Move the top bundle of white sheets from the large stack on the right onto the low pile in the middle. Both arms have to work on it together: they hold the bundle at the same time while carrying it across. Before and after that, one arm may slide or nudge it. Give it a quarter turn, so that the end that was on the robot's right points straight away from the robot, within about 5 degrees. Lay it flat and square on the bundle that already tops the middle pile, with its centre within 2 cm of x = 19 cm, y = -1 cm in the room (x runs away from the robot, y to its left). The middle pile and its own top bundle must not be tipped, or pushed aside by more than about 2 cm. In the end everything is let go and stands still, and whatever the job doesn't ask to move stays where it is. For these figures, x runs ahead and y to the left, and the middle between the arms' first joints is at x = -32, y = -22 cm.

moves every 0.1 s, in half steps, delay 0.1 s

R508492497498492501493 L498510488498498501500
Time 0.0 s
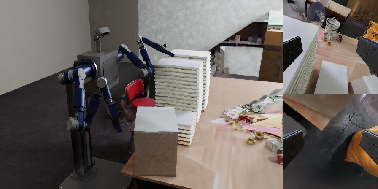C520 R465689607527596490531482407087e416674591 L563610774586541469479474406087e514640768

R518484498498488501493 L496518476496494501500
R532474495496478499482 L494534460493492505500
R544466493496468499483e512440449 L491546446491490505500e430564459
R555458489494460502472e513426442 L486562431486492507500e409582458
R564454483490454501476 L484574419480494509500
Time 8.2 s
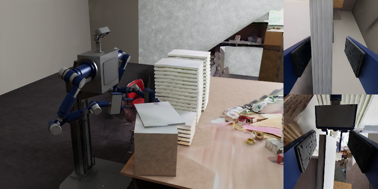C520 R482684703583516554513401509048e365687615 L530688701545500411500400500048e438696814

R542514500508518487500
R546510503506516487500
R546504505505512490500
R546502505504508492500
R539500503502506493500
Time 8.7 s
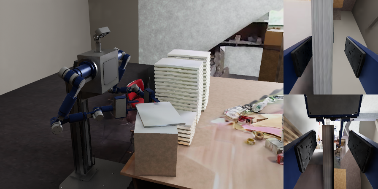C520 R494687703591503542503400501048e363690630 L530688701545500411500400500048e438696814

R533500503
R518500502
R504500501
hold
hold
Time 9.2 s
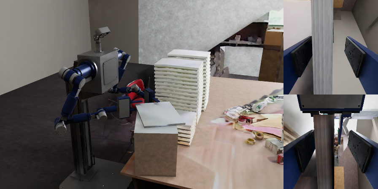C520 R500687703592500540500400500048e368692633 L530688701545500411500400500048e438696814

hold
hold
hold
R500500500500500500460 L500500500500498500460
R500500500500500500460 L500500500500498500460
R500500500500500500476 L500500500500500500476
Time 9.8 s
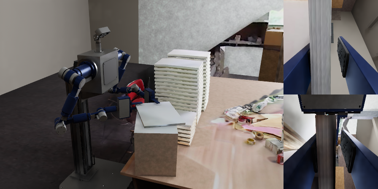C520 R500687703592501540501400500019e368692633 L531688701545500411500400500019e438696813

R500498500499500498487 L500500500500500500486
R500500500499500498488 L500500500500500500487
R500500500500500500488 L500500500500500500487
R500486500496500499490 L500484500496500499490
R500474500490500497490 L500470500491500499490
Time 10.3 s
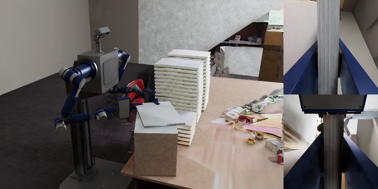C520 R500687703592501540501400501014e368692633 L530688701545500411500400500014e438696813

R499458498486498497490 L500454500486498497490
R501446496481498494490 L500440500482496496490
R501440496478496493490 L501434502479496495490
R501440496477496495490 L501434502479496495490
R501440496479496495490 L501436502481494494490
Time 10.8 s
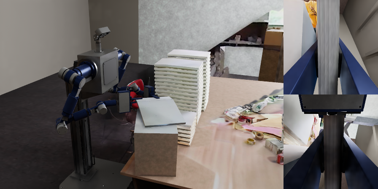C520 R499675703591505542498401515014e371693633 L530675701547486413498401515014e440697816

R501440496478494493490 L501438504481494494490
R501454496483494493490 L501452502484496497490
R501466497487496494490 L501464502489496498490
R501482497492498494490 L501482502495498498490
R502494499 L500494500
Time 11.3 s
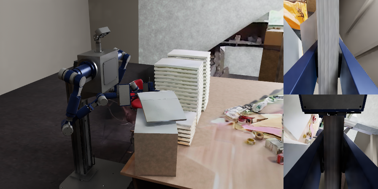C520 R499664702589508545494404528014e379694631 L531663701550473418493404528014e442697816

hold
hold
hold
hold
hold
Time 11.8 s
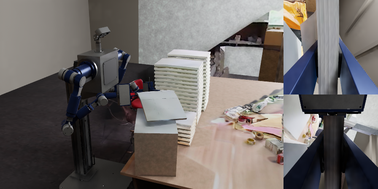C520 R500664702589508545494404529014e380694630 L531662701550472418492404528014e442697817

hold
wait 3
R494500506500492500490 L493502515500492500490
R488502513500484500490 L488502532500484500490
R482504526500472500490 L480506556499472503490
R477504538500464500490 L470508577501462502490
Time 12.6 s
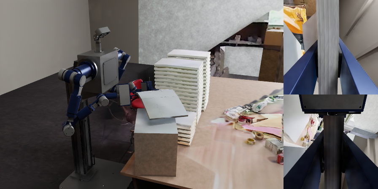C520 R498664704585507553490405529014e385692622 L529662706557471423490404528014e433695817

R476506547499460503490 L465508593501460502490
R479504554499458503490 L462508601499458503490
R484502561500460500490 L462506603499462503490
R485500565500464500490 L464502602501466502490
R488496572500468500490 L467500603500468500490
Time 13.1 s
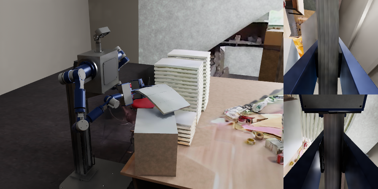C520 R492664718559507580481405523014e411678597 L520662732582472450480404521014e408684825

R488496579500472500490 L469498604500472500490
R487496583500474500490 L469496604500476500490e450446545
R488496585500474500490 L469498604498476501490e451442541
R479502578501474502490 L459512598498472501490
R488512538498484501490e609354520 L471514551500484500490
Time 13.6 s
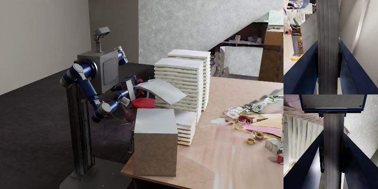C520 R488664740537507593475405517014e441657598 L511662761592472473475404516014e396672836

R487522534497480499490 L468516548500484500490
R472552510500476500490 L453548528500476500490e467478461
R459578474498476501490 L443576491498478501490e472496421
R472594470499484504490 L460596478502486506490
R486600479502490506490 L478598487502490506490
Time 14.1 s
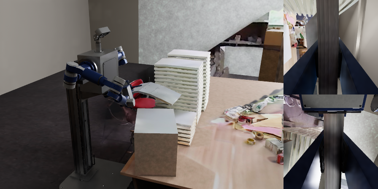C520 R481677742518507598474404512014e461629608 L500676767596474490475404511014e390667830

R492600490503496508490e490572519 L488598491503494508490
R497596499503498509490e483582519 L497596497503498508490
R498584501504500511490 L500584500503500509490
R491572505505500513490 L502574499504500511490
R500500500500500500490 L500500500500500500490
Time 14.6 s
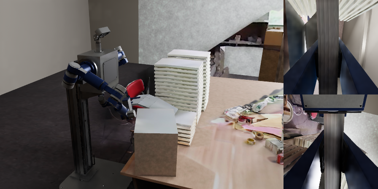C520 R479701739514508599481402511014e460641612 L497701765598481493482402509014e394673822

R500500500500500500490 L500500500500500500490
R508518499506500500490 L501516502
R503512501 L501512502
hold
hold
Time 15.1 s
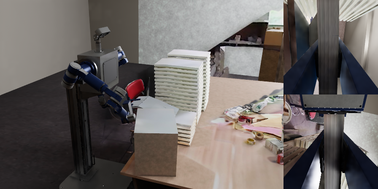C520 R479704739514506599482402509014e459646615 L497703765598483493484402508014e395674822

hold
hold
hold
R490512508502502506490 L494508506503502501490
R483526517505504509490 L488518513
R483538517504504511490 L488534513503502508490
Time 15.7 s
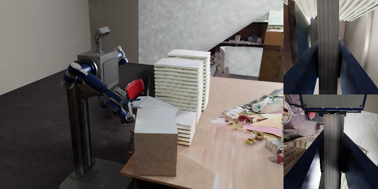C520 R479705740515505599483402508014e458648616 L496704765598483492484402506014e395674822

R485546512505502515490 L490546512505502513490
R490544508505500515490 L493546509505502513490
R492542507505500515490 L498544505503500514490
R495538504505500513490 L499540503502500512490
R497536503505500513490 L498538501503500509490
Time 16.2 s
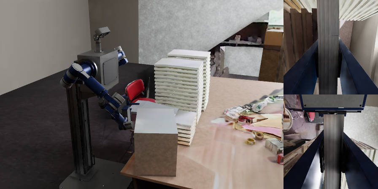C520 R476716743516502599494400503014e454658622 L494716768599495490495400502014e394672824

R498530501504500511490 L499532503503500509490
R498526501503500509490 L501526502503500508490
R498514501500500506490 L500514500
R498504501 L500504500
Re494506494
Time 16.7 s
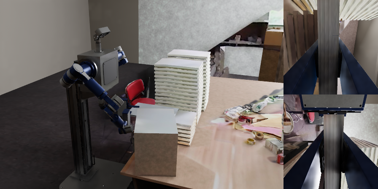C520 R476721743516500599499400501014e452663626 L494722768599500490500400499014e394672823

Re494506496
hold
hold
hold
hold
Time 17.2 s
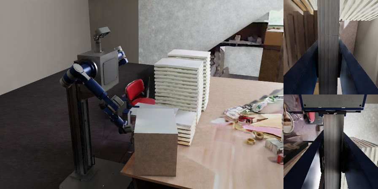C520 R476721743516501599499400501014e452663625 L494722769600500490500400500014e394672823

R498500501501500502522
R500500500501500502522
R500500500501500502509
hold
hold
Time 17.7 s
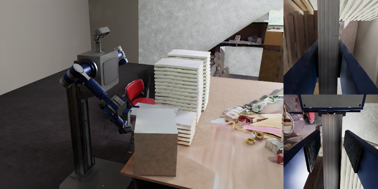C520 R476721743516500599500400500035e452663625 L494722769600500490500400500014e394672823

hold
R497500486
R496500470
R492502448500500500506 L513500493
R488502432500500500506 L524500489
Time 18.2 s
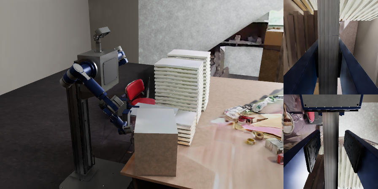C520 R476721739517500599501400500037e451662621 L494722768600501490501400500014e394673823

R484496421499502498511 L533500486
R479488416499502498510 L538500482
R471476413500500500520 L539498480
R466466412500500500518 L539500480
R470468423498500501518e468466422 L540500481500498500490
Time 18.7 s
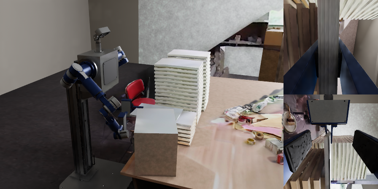C520 R469717718517500599500400500065e448656605 L503722764600500491500400500014e397676819

R474474433498500501514e465472432 L540500481
R481482452500502500509 L534500483
R488488466500502500506 L527500486
R494494483 L514500493e500500483
R499498496 L504500499e496496489
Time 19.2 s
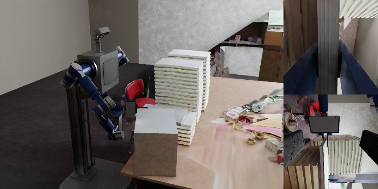C520 R463711704517500598501400500086e442650592 L512722761600500492500400500014e400679814

hold
hold
hold
L501500497500500500521
L499500498500500500521
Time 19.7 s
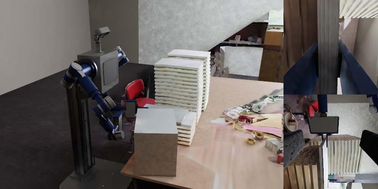C520 R463711704517500598501400500086e442649591 L513722761600500492500400500019e400679812

L500500500500500500509
hold
hold
hold
L487498500
L475498501
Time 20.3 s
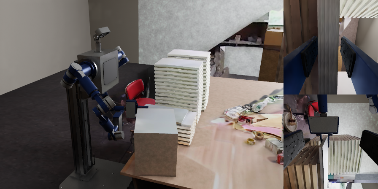C520 R463711704517500598500400500086e442649591 L513722761600500492500400500034e400678813

L456498501
L441498502500502500500
L437498503
L439498503
L453498500500502500500
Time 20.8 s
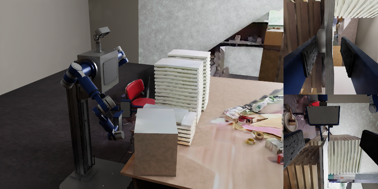C520 R463711704517500598500400500086e442649591 L500721761600500492500400499034e395675815

L468500501
L485500501500502500466
L496500501500500500466
L500500500500500500489
hold
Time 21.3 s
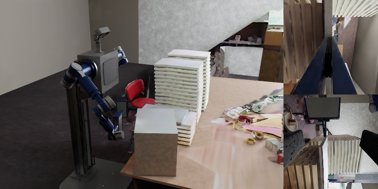C520 R463711704517500598500400500086e442649591 L494721761600500490500400499000e394673817

hold
hold
L509500497
L521500493
L526498491
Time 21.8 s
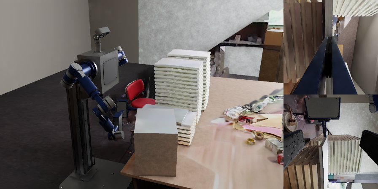C520 R463711704517500598500400500086e442649591 L494721761599500490500400500000e394673816

L526498491
L532500489
L539500484e508508476
L543500483e510508473
L541500485
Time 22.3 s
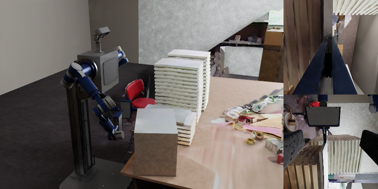C520 R463711704517500598500400500086e442649591 L503721757599500490500400500000e396675812

L543500484
L543500483
L537498485
L532498489
L517500494
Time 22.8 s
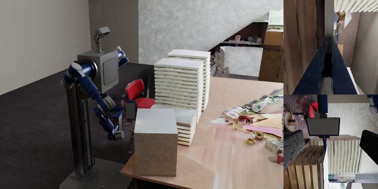C520 R463711704517500598500400500086e442649591 L513721753599501489501400500000e400679807

L504500499
hold
hold
L487498507
L475496513
L461490522500500500521
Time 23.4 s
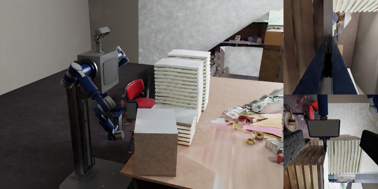C520 R463711704517500598500400500086e442649591 L514721754599500490500400500000e400678807

L449484529500500500521
L449478535501500502540
L454472538501500502540
L463478528500500500540
L475484520500500500528
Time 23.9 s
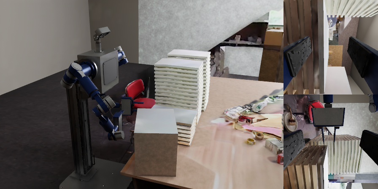C520 R463711704517500598500400500086e442649591 L502715762600501490501400499067e392671815

L488492508500500500508
L496500501
hold
hold
hold
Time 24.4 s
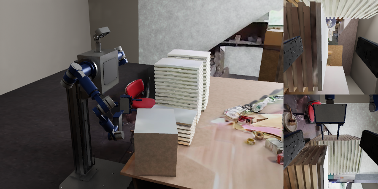C520 R463711704517500598500400500086e442649591 L500714764600500491500400499085e390669818

hold
hold
hold
hold
hold
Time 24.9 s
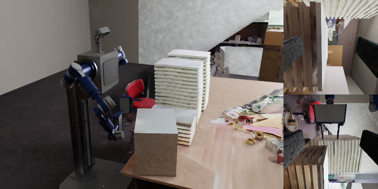C520 R463711704517500598500400500086e442649591 L500714764600500491500400500085e390669818

hold
hold
hold
hold
hold
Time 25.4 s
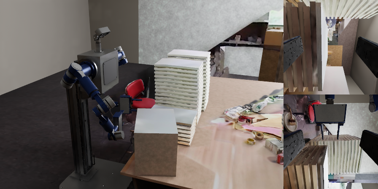C520 R463711704517500598500400500086e442649591 L500714764600500491500400500085e390669818

done
